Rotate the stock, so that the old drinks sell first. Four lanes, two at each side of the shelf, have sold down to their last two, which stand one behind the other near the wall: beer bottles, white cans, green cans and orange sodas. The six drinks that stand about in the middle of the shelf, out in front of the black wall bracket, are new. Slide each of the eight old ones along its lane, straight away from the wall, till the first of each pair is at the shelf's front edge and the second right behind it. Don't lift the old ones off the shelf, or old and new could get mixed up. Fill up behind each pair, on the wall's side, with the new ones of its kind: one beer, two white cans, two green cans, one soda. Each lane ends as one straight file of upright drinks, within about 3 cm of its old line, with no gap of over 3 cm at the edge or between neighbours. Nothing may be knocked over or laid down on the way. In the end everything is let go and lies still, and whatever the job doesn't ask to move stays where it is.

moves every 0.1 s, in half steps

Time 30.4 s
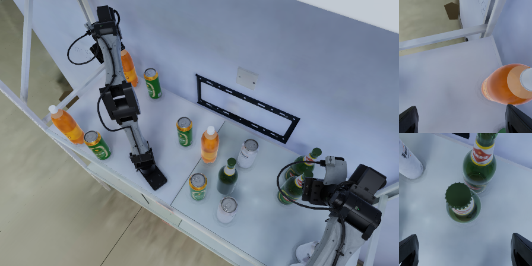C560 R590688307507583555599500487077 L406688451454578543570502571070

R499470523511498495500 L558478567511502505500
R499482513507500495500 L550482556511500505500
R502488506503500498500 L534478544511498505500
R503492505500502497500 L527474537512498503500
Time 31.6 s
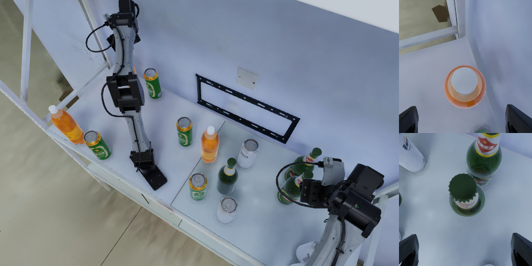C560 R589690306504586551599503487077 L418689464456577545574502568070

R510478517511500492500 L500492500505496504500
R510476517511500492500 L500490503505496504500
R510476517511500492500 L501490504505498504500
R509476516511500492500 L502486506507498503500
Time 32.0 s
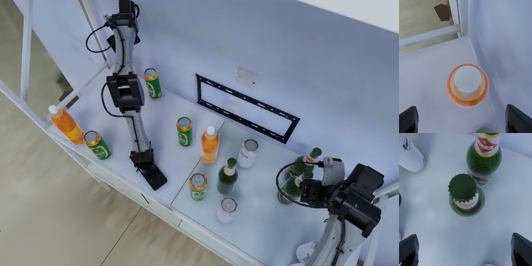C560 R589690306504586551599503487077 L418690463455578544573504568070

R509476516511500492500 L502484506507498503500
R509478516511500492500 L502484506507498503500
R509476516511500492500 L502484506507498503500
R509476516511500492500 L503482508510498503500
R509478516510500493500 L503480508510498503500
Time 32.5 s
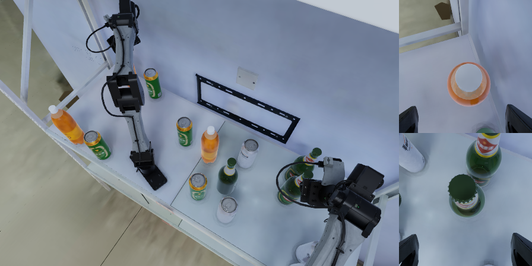C560 R589690306504586551599502487077 L418691463455578543573505568070

R509478516510500493500 L503480508510498503500
R509478516510500493500 L501480509510498503500
R509478516510500493500 L503480508510498503500
R509478516510500493500 L503480508510498503500
R508478514510500493500 L503480508510498503500
R507482513508500494500 L503480508510498503500
R503490508505500497500 L503480508510498503500
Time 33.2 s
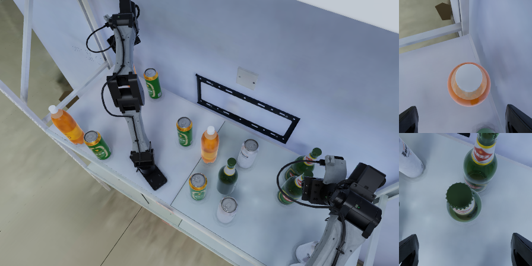C560 R590689307506584554599501487077 L418691463455578543573505568070

R499492506 L501482509510498503500
R499492506 L500482507508498501500
R499494506 L499484506508500501500
R499494506 L499486506507500500500
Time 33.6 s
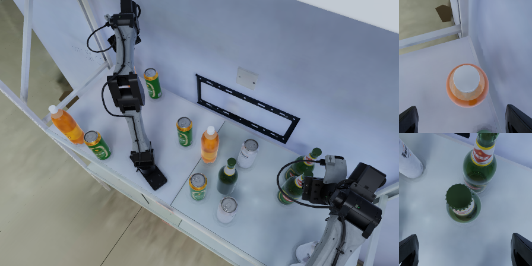C560 R590688307507584554599500487077 L418690463454577544573505569070

R500494503 L499486506507500500500
R500494503 L500488503
R498494504 L500486503
R498494504 L500488503
R500494503 L500488503
R498494504 L498488501
R508504514504502495500 L498504514505502494500
R517512527506506491500 L497520524506504488500
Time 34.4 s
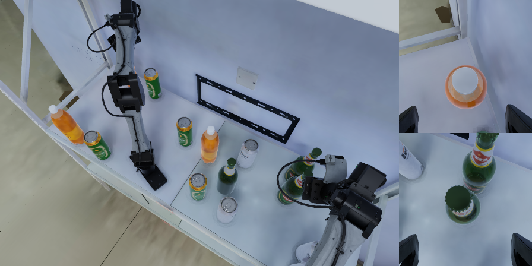C560 R590688308507584555599500487077 L418690464454577544573504569070

R521536544506506491500 L488540535502506486500
R521558554504506492500 L479562542495508486500
R517546544505506494500 L478554535495506489500
R513552542502504496500 L476554535494506492500
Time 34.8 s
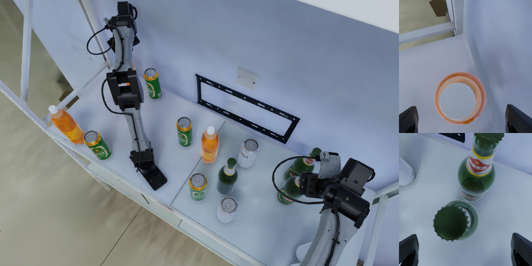C560 R592695314510583555599497486077 L416697468458580543573501568070

R507558541502504499500 L474544536497506492500
R505550531 L479528530500506493500
R500546520497502502487 L479524522498504494493
R498536511497500502487 L484514519499504496493
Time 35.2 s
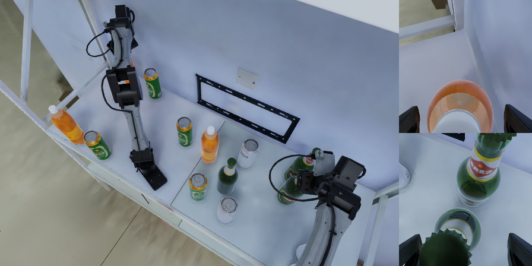C560 R593703318510583555599497486068 L413705471461583540573501568066

R495526506497500502460 L489500515503504498460
R493524500494500502460 L490498510503504498460
R499522498493502500460 L493496507503504498460
R504522495493504500460 L499498508503504498461
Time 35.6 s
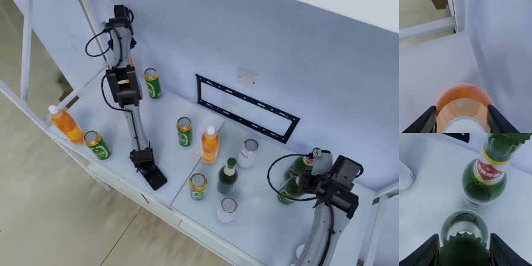C560 R591703319508583555599499487042 L412705472461583540573501569040

R504512499499502498460 L497484512507504500461
R506502505502502496460 L493472517511504502461
R509486513510502493490 L489454523520502503490
R512470521516500491490 L487434529527502507490
R516456526522500486490 L483416534534502510490
R518442532528500485490 L482396540541500513490
R511434519528502485490 L475392520539500514490
R503428508528504485490 L470386502538500515490
R497430495527506486490 L460388485539498516490
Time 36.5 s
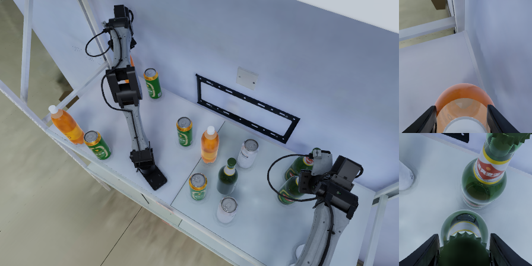C560 R591703319509583556599499487042 L412705472461583540573501569040

R491434484527508486490 L449392470537498518490
R482438468523510488490 L435396451533496518490
R474444457520512490490 L425402433528496519490
R478444466520510490490 L433402444526496519490
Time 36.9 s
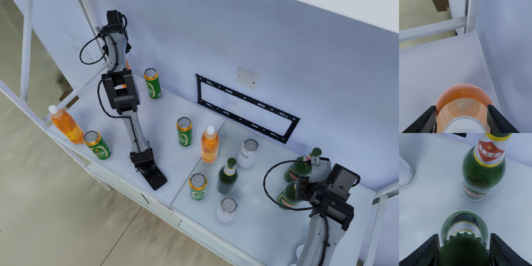C560 R588703313512582556598497482042 L406705464460582542571499570040

R474450460519510492490 L435404441524496520490
R467454454518512494490 L440408440524498520490
R472454464518510494490 L453406455528500519490
R469458456514510495490 L446408445527500520490
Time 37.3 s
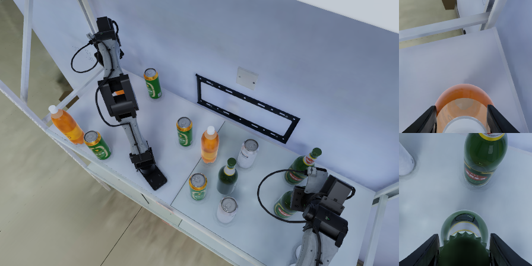C560 R584703305515583554597497478042 L400705454459582540570500571040

R466462453514510495490 L441410441525498521490
R473462463515508494490 L450410454527500520490
R467464454514510495490 L444410446525498521490
R468466452514510495490 L441412441524500523490
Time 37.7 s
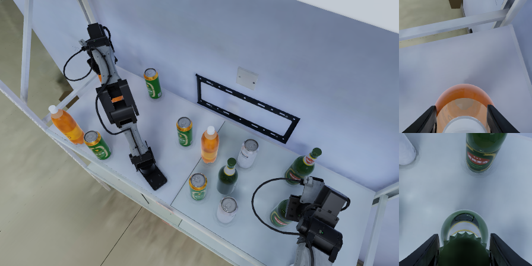C560 R579703297517583553596497474042 L394705445458582539569501573040

R476466466515508494490 L451412456525500521490
R473466458517510496490 L446412448524500523490
R470468455515512494490 L440412444523500525490
R476468466515510494490 L450412457525502524490
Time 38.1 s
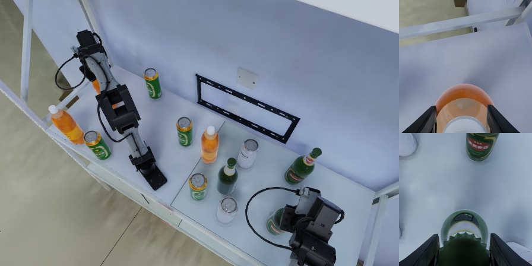C560 R575703290519583553595497470042 L389705437458582539568500574040

R473470458514512495490 L444412449523500525490
R475472454514512495490 L442414446523500528490
R481474467515512494490 L451414459524502527490
R478474459514512495490 L446414452523502528490
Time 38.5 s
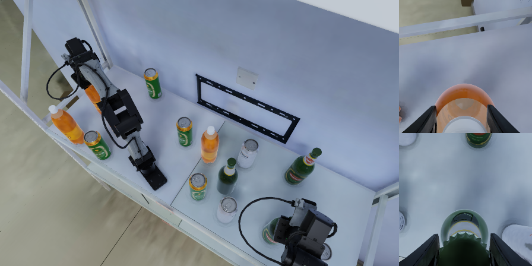C560 R570703282521583551594497466042 L383705427457582537566500575040

R477476457514514495490 L440414447521502529490
R484476467515512494490 L449412460522502531490
R483476466515512494490 L443412452520502532490
R483474466515512494490 L441412449519502533490
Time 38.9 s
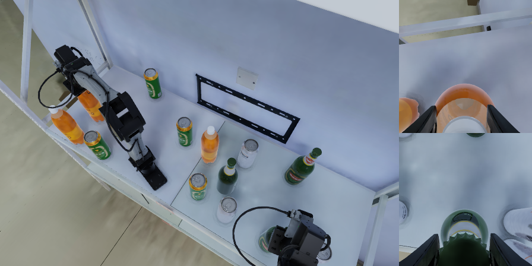C560 R566703274523583550592497462042 L377705417456582536564501577040

R488474477515510494490 L448412461520502532490
R489472481517508493490 L448412458520500535490
R493468487519508492490 L449410460520498535490
R495466496523506491490 L453410469522498534490
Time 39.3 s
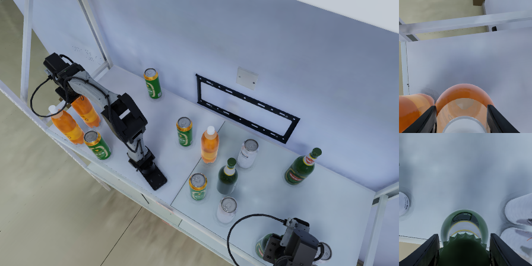C560 R562703269524583550592497460042 L372705409455582535562501579040

R498462504525504490490 L455410475520498532490
R504470509520502493490 L473428490517502527490
R507478513515502494490 L488444501516504518490
R505490507509502496490 L498462501511506512490
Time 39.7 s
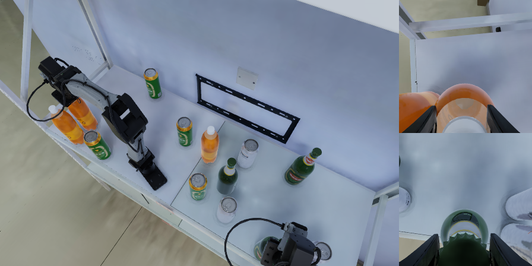C560 R561703267524583550592497460042 L370705405454582534560501580040

R502498499505502497490 L505478497506506505490
R501504494502502499490 L508488494504506502490
R497510490498502501490 L513496491502504499490
R497516485494502502490 L516504488499504496490
R494520482492502503490 L518510484497504492490
R495522479490502503490 L521514485496504491490
R493526476488502504490 L524520483495504489490
R491530474486502505490 L526524481493504487490
R491532470483502507490 L529530479491504484490
R490534468483502507490 L531534478490504483490
R490536468483502507490 L531532478490504483490
R490534468482502506490 L529532479490504483490
R490534468482502506490 L529532479491504484490
R490534468482502506490 L529532479491504484490
R490534468483502507490 L529532479490504483490
R490534468483502507490 L529532479490504483490
R490534468483502507490 L529532479491504484490
R490534468482502506490 L529532479491504484490
R490534468482502506490 L529532479491504484490
R492532471485502506490 L529532479490504483490
R490532473485502506490 L529532479490504483490
R490532473485502506490 L528532480491504484490
R491532474483502507490 L526530479491504484490
R491532474483502507490 L526530479491504484490
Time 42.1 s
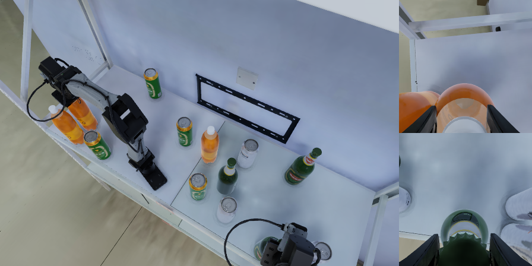C560 R561703267524583551592497460042 L370705405454582534560501580040

R491532474483502507490 L526530479491504484490
R491532474483502507490 L528530480490504485490
R491532474483502507490 L528532480490504485490
R491532474482502506490 L528530480490504485490
R491532474482502506490 L528530480491504484490
R491532474483502507490 L526530481491504484490
R491532474483502507490 L526530481491504484490
R491532474483502507490 L526532481490502485490
R491532474483502507490 L525530480490502485490
R491532474483502507490 L526530481491502484490
R491532474483502507490 L526530481491504484490
R495518489493500505526 L516512488495504493528
R497506502502498503526 L505492497500504503528
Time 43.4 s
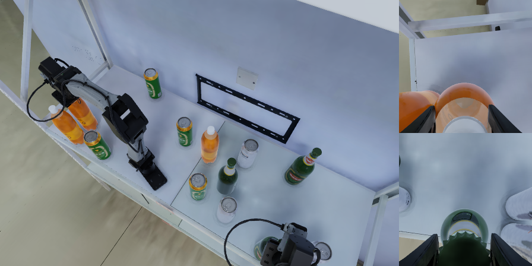C560 R560704266523584549592497461055 L371706405456583533561501580053

R500498507506498501524 L502484499502504506524
R511476522517500496500 L491466509509506513500
R512466523517498493500 L500452510511510512500
R510460525515498494500 L509440509511516512500
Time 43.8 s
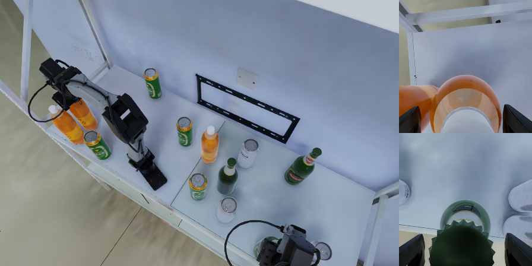C560 R560706265522586547591499459067 L372707404457584532561501579066

R512448531514496492500 L519412506514520512500
R514436537514496492500 L527388503516524516500
R513444532514496492500 L522400504516518516500
R515446538514496492500 L530404508516518516500
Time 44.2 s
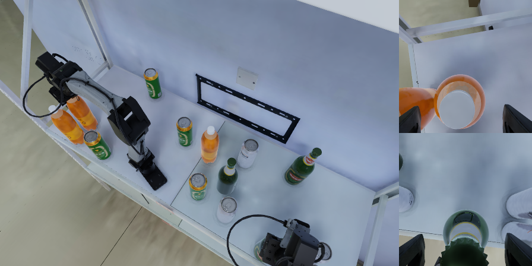C560 R561701268522585548592499460067 L375696404456581539567501574066

R517442544514496492500 L538410515515520514500
R521434554516494491500 L542402524515522514500
R531432567520494490500 L548392529519520516500
R536434578522494489500 L559392534520520518500
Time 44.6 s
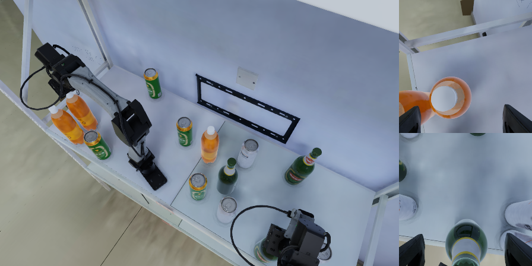C560 R564696274522585549592499461067 L380685407456578545572501569066

R540434580525494487500 L558404530520516515500
R544438586525494487500 L560408529519514516500
R547442587523494488500 L557408528518510514500
R544448579521496488500 L550416526518506514500
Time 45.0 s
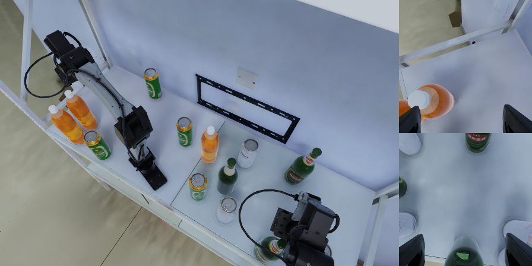C560 R569693285521584550592499461067 L389674412457573553579502562066

R546448578522494486500 L551420527517506513512
R548450577521496488500 L555428532517508510512
R547452572521496488500 L552430534516508508507
R546454575519496489500 L552434539516508508513
